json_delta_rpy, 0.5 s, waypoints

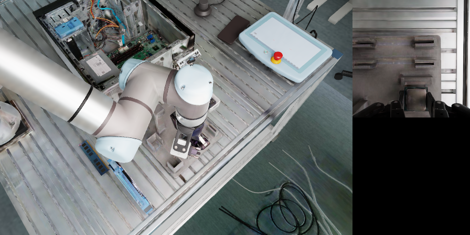R 453 423 46, -1 0 -100, 100 1 -1, 37. Camera 662 209 770, -36 29 -89, 65 76 -2

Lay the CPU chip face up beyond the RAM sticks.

{"arm": {"position": {"x": -3.8, "y": -9.5, "z": 75.4}, "rotation": {"roll": 0.2, "pitch": -0.3, "yaw": 0.0}, "grip": 0.00}}
